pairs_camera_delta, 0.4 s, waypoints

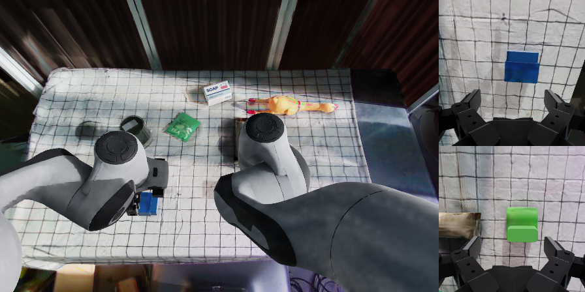R 94 95 766, 4 40 92, 1 92 -40, 84. L -235 131 742, -18 39 90, 4 92 -39, 85. Camera 858, -2 -42 -91

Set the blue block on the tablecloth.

R: position x=+4 y=+13 z=-10 rotation rx=-1.4 ry=-1.4 rz=-0.1 grip=+1 | L: position x=+9 y=+10 z=-11 rotation rx=-1.4 ry=+1.5 rz=+0.2 grip=-1
